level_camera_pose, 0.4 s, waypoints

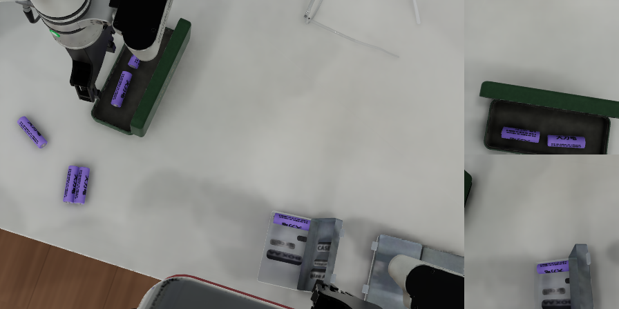R 115 959 54, -35 83 43, 87 46 -19, 9. L -166 913 328, 1 100 0, -24 0 -97, 58. Camera 1017, 0 97 23, 100 0 0
R529740263465583543587546481009 L458728332501600500476500403058

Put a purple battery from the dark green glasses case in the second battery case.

R529740263465583543587546481003 L456728334500600500470500405059
